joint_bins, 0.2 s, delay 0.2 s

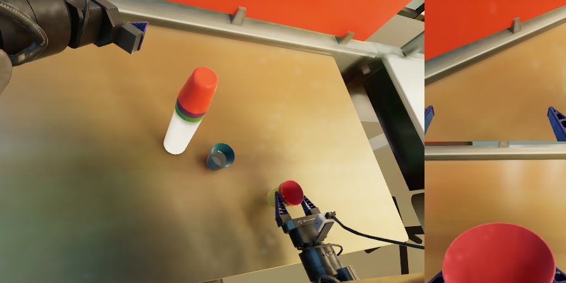R joints 45 -28 18 -115 -34 -24 -109, 248 -265 112, 98 7 -18, 7 -100 1, 73. L joints -47 94 -35 -112 91 21 85, 530 209 413, 76 -53 -38, -57 -82 0, 102. Camera 158 198 716, 37 -35 -86, -13 -94 32

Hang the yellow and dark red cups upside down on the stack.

128 128 127 127 128 128 128 79 128 128 128 128 128 128 128 255
